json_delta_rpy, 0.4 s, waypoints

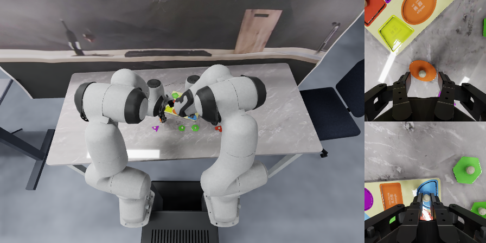R 473 -84 29, 0 0 -100, -91 40 0, 12. L 453 110 29, 0 0 -100, -89 -46 0, 45. Camera -198 -43 1121, 49 2 -87, -1 -100 -2

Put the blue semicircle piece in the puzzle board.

{"right": {"position": {"x": -1.0, "y": 0.0, "z": -2.6}, "rotation": {"roll": 0.0, "pitch": 0.1, "yaw": -0.2}, "grip": 0.00}, "left": {"position": {"x": 5.4, "y": -3.3, "z": -5.5}, "rotation": {"roll": -0.2, "pitch": 0.5, "yaw": 0.9}}}
